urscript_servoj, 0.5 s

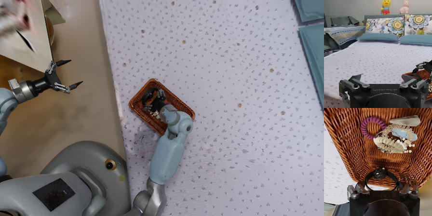R joints -18 81 5 71 157 17 82, 563 72 65, 6 72 -69, -99 -4 -13, 80. L joints 95 -60 -71 -134 -41 35 23, 419 325 248, 92 -27 -29, -29 -96 0, 104. Camera 453 -126 1166, 10 9 -99, 68 -73 0
servoj([-0.3213, 1.4187, 0.0820, 1.2384, 2.7342, 0.2968, 1.4339]) # right
rq_move(58) # right
servoj([1.6603, -1.0472, -1.2418, -2.3459, -0.7189, 0.6039, 0.3986]) # left
rq_move(0) # left

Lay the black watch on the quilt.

servoj([-0.2918, 1.3904, 0.0690, 1.2718, 2.7631, 0.3282, 1.4485]) # right
rq_move(74) # right
